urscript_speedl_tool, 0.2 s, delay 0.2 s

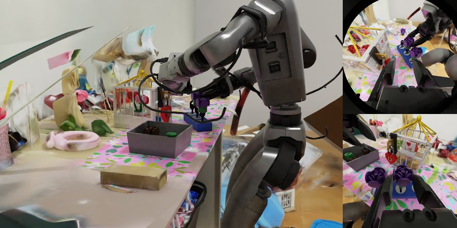R 89 274 1330, -91 33 -24, -26 -2 97, 37. L 32 236 1224, 22 42 88, 97 0 -25, 36. Camera 368, 0 24 97, 100 0 0

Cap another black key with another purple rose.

speedl(in_tool([-0.006, 0.000, 0.000, 0.00, 0.00, 0.00]), a=5) # right
rq_move(161) # right
speedl(in_tool([0.000, 0.000, 0.000, 0.00, 0.00, 0.00]), a=5) # left
rq_move(146) # left
